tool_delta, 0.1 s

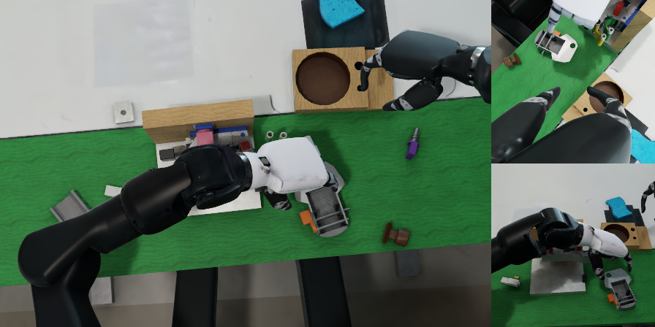R 195 1009 231, -34 87 -36, -72 0 69, 33, tips 6 92 173, 8 145 187, -6 94 121, -25 98 124, -43 98 120. L 98 1096 88, 14 91 -40, 94 1 35, 67, tips 4 103 166, 4 190 165, 14 113 108, 34 116 106, 51 119 104. Camera 1218, 0 99 13, 100 0 0

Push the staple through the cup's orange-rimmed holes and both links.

R500501503500500499499l500500500 L508522517500495501506t500500500i500499500
